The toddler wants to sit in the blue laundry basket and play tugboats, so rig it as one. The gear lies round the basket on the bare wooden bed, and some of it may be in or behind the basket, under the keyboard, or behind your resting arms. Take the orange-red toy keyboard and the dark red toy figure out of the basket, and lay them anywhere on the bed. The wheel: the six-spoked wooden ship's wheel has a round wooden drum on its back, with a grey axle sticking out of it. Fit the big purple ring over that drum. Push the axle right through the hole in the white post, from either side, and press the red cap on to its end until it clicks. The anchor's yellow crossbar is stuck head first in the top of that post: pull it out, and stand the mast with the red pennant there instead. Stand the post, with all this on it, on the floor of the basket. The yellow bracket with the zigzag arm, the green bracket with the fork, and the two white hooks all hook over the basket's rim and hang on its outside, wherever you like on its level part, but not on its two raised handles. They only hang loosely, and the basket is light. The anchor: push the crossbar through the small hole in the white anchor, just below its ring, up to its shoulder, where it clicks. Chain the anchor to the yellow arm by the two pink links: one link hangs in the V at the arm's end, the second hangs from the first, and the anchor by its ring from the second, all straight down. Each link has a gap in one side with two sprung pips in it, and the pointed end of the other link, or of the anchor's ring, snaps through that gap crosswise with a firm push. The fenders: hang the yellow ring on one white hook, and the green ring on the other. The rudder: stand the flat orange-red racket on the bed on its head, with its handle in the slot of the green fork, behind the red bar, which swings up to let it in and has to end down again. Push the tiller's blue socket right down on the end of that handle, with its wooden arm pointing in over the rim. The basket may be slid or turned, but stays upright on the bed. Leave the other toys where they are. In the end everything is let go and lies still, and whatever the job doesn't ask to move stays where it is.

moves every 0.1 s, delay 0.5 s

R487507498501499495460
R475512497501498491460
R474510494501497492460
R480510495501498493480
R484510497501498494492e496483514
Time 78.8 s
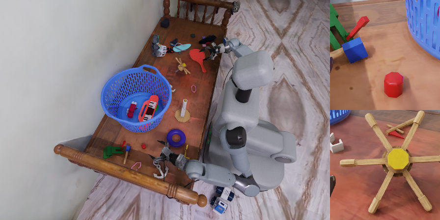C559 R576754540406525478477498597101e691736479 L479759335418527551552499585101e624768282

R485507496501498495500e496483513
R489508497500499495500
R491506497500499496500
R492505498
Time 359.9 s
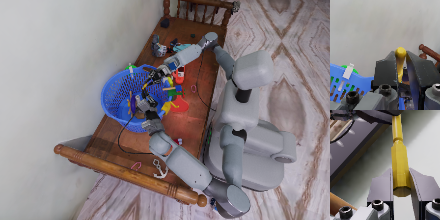C559 R472677395451471418449433554013e582695510 L472668383470494595586455525017e564682254

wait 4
L504500486
L508501472499500499500
L508498472
L508489475494501500500
L508484475488502499500
L502477478484501499523e522425508
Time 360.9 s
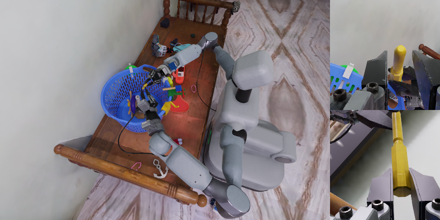C559 R472677395451471418449433554013e582695510 L473669379469496595585454526020e565689252

L499480486483501498523e527400521
L496492487481501497516
L495503485481500496500
L496514481481500496500e519432543
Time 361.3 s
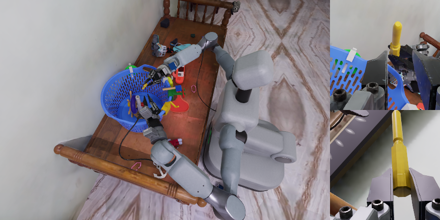C559 R472677395451471418449433554013e582695510 L477668370472506596585455528020e568691252

L498524479481501497500e513449539
L497531479484500497500
L499532481486500497500
L501530484488501497500e502481520
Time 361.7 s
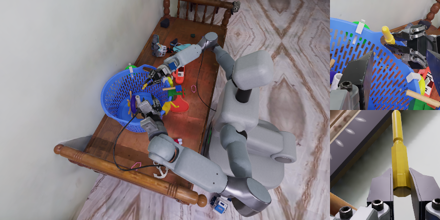C559 R472677395451471418449433554013e582695510 L479663365476531592585461536042e577661261

L502529486490501498500e504479522
L501533483490500498500
L503536484490501497500
L502521492494501498500e500485519
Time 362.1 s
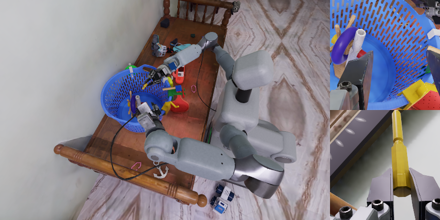C559 R472677395451471418449433554013e582695510 L479676357480555581584468543042e582643274

L502521493494501498500e501482524
L502531487491501498500
L503537485491501497500
L503522492495500498500e499489517
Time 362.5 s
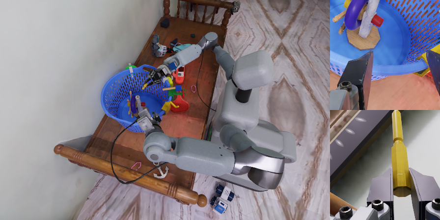C559 R472677395451471418449433554013e582695510 L480687350482566573584472547042e582638279

L503521492494501499500e499487520
L503530487491501498500
L504536485491501497500
L503522492495501498500
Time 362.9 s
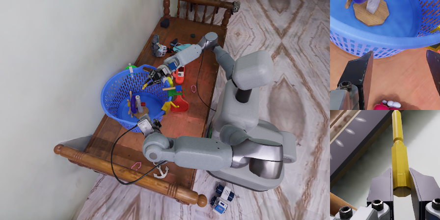C559 R472677395451471418449433554013e582695510 L481698346484573566584475548042e582634285

L502522492495501499500e495493513
L502529488492501499500e494492516
L505536486490500497500
L503523492494500498500
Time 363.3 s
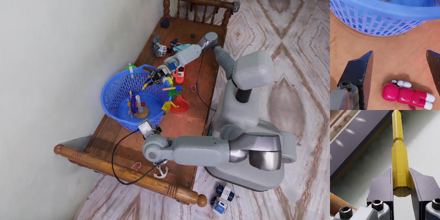C559 R472677395451471418449433554013e582695510 L482708341486580558584478549042e580631290

L503522492495501498500
L503529487492501498500
L505535486491501498500
L504522492494501498500
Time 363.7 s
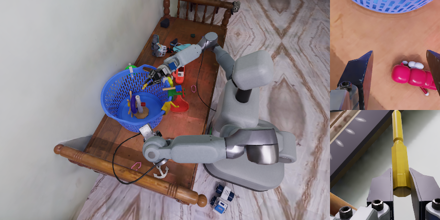C559 R472677395451471418449433554013e582695510 L483720336488586550584482551043e578629294

L504522492494501498500
L503529488492501498500
L505535487491502497500
L504522491494501498500
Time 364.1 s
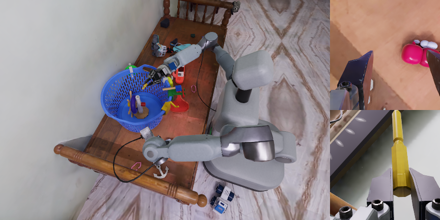C559 R472677395451471418449433554013e582695510 L483729331490590541585486551043e575629295

L503521492495501499500
L503528487492501499500
L506536486491501497500
L505523492494501498500
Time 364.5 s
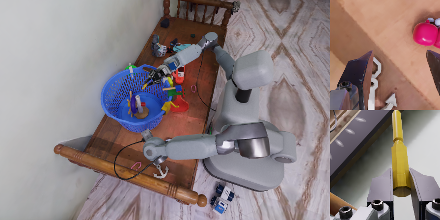C559 R472677395451471418449433554013e582695510 L485740327493595532585489551043e571629298

L504522492494501498500
L503528488492501498500
L506532487492501497500
L504522492494501498500
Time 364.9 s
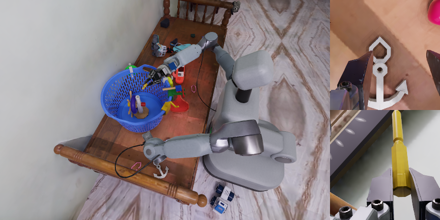C559 R472677395451471418449433554013e582695510 L485750322494597522586493551043e566629300

L503518494495501499500
L502517493495501499500
L504517494496501498500
L503513495496500499500
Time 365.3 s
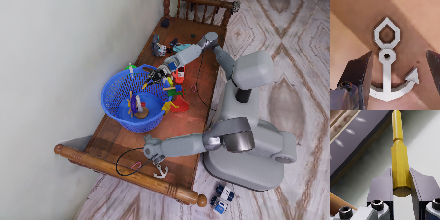C559 R472677395451471418449433554013e582695510 L487762317497599512586497551043e560630303

L502511496497500499500e491500512
L502509498498501499500e491500512
L502508496497500499500
L502507497
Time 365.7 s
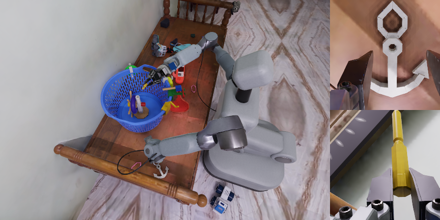C559 R472677395451471418449433554013e582695510 L487767314498600507587499550043e556631305

L502508497498500499500
L501508498
L502505499
L501502500
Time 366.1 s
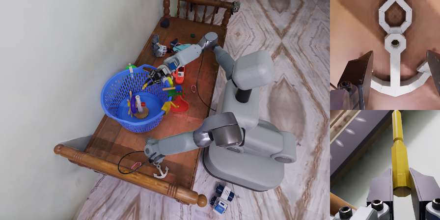C559 R472677395451471418449433554013e582695510 L488771313498600502587500550043e552632308

Le497500506
Le498499506
hold
hold
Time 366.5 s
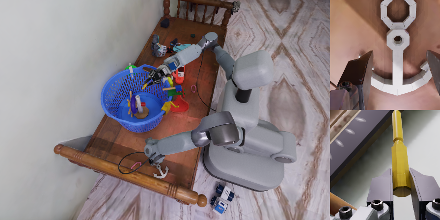C559 R472677395451471418449433554013e582695510 L488773312499600501587501550043e551632309

hold
hold
hold
hold
